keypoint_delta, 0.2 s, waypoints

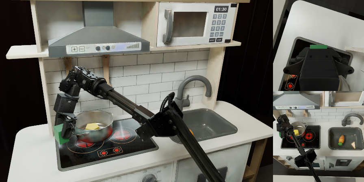R -191 338 527, -29 93 -24, -63 1 78, 35. Camera 407, 1 39 92, 100 -2 0

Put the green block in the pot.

R515490494452497542497492489
